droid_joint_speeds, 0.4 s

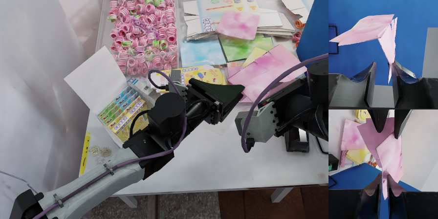R joints 28 78 94 -50 -5 -93, 354 -146 365, 69 47 -55, 46 30 83, 9. L joints -43 92 72 17 -2 -90, 363 -67 342, 76 -65 -4, 3 -3 100, 26. Camera -2 1 855, 52 16 -84, 9 -99 -13

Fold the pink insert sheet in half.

[0.00, 0.01, 0.01, 0.00, 0.00, 0.00, 1.00, 0.13, 0.00, -0.06, 0.14, 0.27, 0.63, 0.69]
